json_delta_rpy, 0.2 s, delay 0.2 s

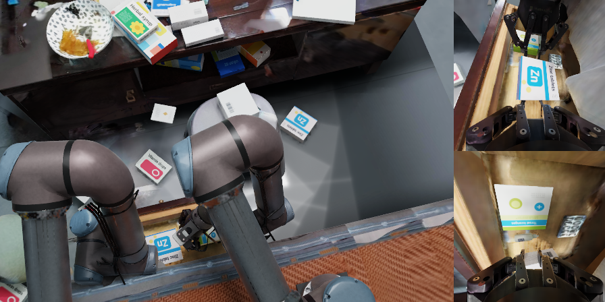R 301 98 174, -12 51 -85, -99 -3 12, 33. L 298 227 178, -21 -33 -92, -97 -3 23, 32. Camera 67 2 1695, 31 -8 -95, -24 -97 0

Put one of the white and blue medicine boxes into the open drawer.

{"right": {"position": {"x": -0.4, "y": 1.3, "z": -3.0}}, "left": {"position": {"x": -0.3, "y": 1.2, "z": -3.6}, "grip": 0.36}}
